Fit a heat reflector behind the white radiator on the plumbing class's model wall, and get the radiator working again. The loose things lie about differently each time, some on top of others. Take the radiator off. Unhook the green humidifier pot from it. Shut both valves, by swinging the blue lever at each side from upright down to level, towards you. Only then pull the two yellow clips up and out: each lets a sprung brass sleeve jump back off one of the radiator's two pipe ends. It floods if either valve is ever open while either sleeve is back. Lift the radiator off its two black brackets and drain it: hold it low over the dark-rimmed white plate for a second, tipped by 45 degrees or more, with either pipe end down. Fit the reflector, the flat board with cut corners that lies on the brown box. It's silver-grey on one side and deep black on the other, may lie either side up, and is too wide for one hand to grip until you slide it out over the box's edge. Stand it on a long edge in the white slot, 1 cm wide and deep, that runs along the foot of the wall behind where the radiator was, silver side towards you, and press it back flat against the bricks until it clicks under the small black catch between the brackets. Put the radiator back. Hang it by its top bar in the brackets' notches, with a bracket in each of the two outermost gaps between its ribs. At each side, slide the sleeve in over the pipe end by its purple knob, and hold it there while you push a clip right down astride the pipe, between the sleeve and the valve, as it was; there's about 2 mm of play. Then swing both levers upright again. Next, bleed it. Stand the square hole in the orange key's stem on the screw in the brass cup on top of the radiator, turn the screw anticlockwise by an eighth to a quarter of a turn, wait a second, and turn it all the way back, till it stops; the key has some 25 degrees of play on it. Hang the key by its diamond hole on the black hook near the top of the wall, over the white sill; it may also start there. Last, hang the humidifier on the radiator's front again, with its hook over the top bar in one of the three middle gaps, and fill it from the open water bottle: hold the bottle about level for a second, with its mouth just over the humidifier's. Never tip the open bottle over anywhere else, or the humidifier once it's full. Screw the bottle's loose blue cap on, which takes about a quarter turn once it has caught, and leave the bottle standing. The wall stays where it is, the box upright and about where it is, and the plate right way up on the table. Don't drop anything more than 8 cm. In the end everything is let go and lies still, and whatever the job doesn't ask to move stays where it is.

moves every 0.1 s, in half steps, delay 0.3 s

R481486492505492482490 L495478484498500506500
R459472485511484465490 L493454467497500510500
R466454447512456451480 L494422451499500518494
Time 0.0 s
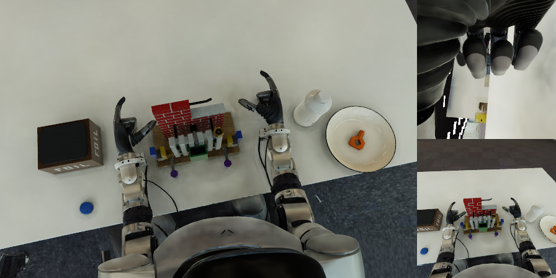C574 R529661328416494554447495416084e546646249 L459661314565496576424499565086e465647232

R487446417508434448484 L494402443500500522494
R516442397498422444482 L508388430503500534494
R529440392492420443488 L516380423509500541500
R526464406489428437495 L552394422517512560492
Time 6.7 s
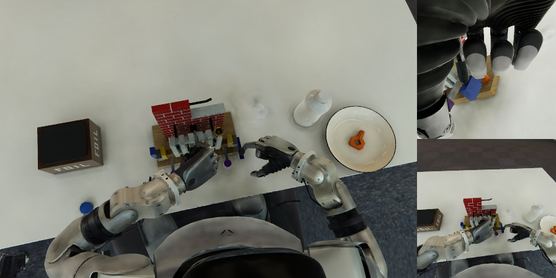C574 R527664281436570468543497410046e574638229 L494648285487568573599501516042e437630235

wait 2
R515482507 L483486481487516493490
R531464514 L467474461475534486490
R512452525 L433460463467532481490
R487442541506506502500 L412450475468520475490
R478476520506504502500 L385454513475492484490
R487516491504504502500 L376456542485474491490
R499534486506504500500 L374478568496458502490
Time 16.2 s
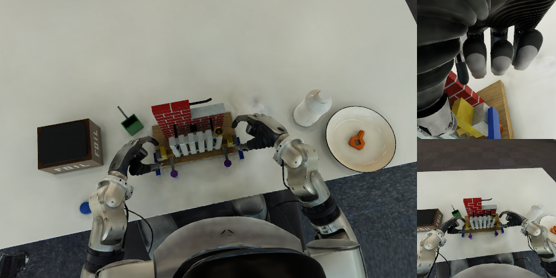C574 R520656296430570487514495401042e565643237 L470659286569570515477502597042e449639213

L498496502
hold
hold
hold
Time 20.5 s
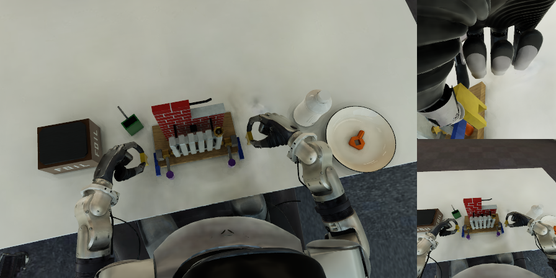C574 R529660297432571485516494401021e569641236 L461661284567571521475495597022e448637209

R500522498 L501524492498502496490
R500522498 L500522494
R498522496 L500520494
R498520496 L500520496
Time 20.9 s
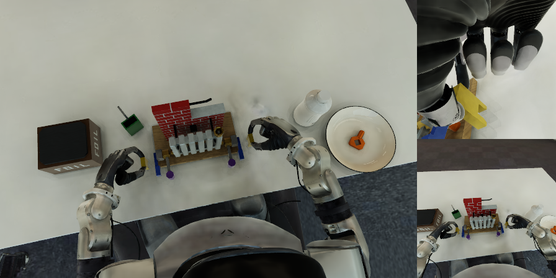C574 R530665297430571487514496401021e569642235 L460666282568571520475496597022e449637208

R498518496 L500518498
R498514496 L502514498
R496508496 L502508498
R496506496498502504514 L502504498500498498514
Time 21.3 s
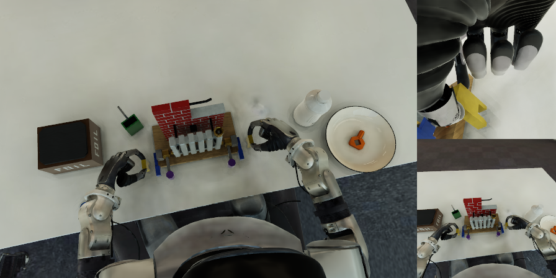C574 R530668297430571487514496401021e568642235 L460669282569570519476496597022e449637208

R498504496498502504507 L500502498500498498506
R498504498
R500504498 L500504496
R500504498 L500504498
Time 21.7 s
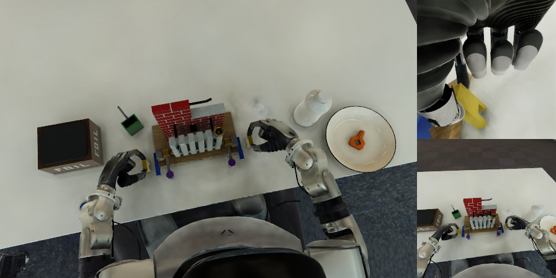C574 R530669297430570487514496401022e568642234 L460670282569570520476496597023e449638208

hold
R498500500500500500515 L500500498498500500514
R498500500500500500515 L500500500500500500514
R498500500500500500508 L500498500500500500508
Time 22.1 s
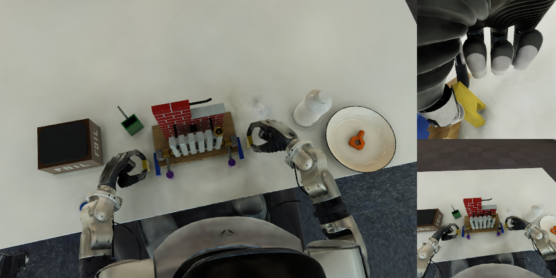C574 R530669297430570487514496401023e568642234 L460671282569570520476496597024e449638208

hold
hold
hold
hold
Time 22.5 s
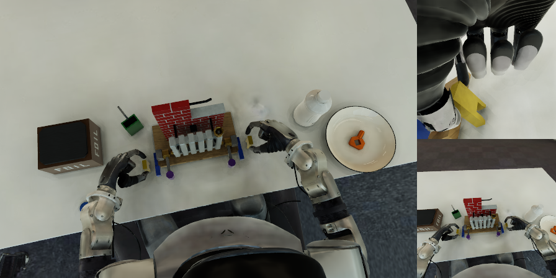C574 R530669297430570487513496401034e568642234 L460671281569570520475497597034e449637208

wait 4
R510478501500500504500 L485478491500500504500
R518456501500498506500 L471456484500500506500
R484438499502494522500 L444432471486498529500
R446432496503490536500 L425420464474496552500
R427442490509490537500 L397420486463492559500
R427456486514494531500 L377426512457488557500
